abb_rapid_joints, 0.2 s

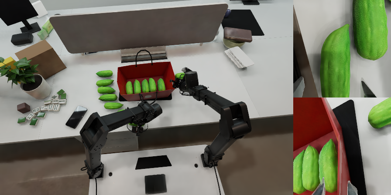R joints 11 97 60 -4 -9 36, 452 -189 119, 70 29 -65, -14 -84 -53, 25. L joints -57 109 78 -66 -25 -137, 239 75 72, 26 31 -91, 95 -22 20, 62. Camera -99 29 918, 50 -3 -86, -9 -100 -2
T_ROB_R: MoveAbsJ [11.1,97.1,60.4,-4.1,-9.1,36.0], vmax, fine, tool0;
T_ROB_R: g_MoveTo 25.2;
T_ROB_L: MoveAbsJ [-56.6,109.0,78.5,-66.0,-25.0,-137.0], vmax, fine, tool0;
T_ROB_L: g_MoveTo 61.6;

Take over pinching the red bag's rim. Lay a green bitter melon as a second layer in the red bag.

T_ROB_R: MoveAbsJ [11.9,99.0,60.2,-1.3,-7.7,37.4], vmax, fine, tool0;
T_ROB_R: g_MoveTo 0.0;
T_ROB_L: MoveAbsJ [-55.2,111.0,75.4,-60.3,-25.2,-135.4], vmax, fine, tool0;
T_ROB_L: g_MoveTo 62.2;
